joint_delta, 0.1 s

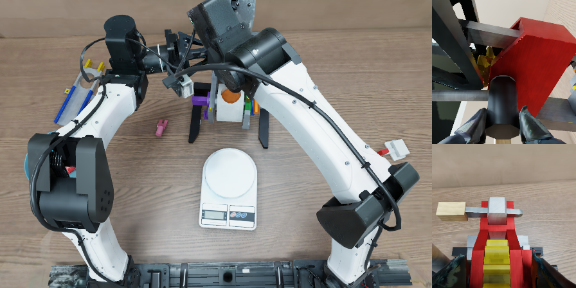R joints 37 117 124 -58 32 30, 467 -22 309, 75 -9 -65, -10 -99 2, 41. L joints -6 118 83 27 75 88, 474 37 280, 16 -99 -4, -17 1 -99, 22. Camera 65 26 792, 35 0 -94, -3 -100 -1

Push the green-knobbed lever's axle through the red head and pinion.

R504496493503498501501 L503507510497505502490
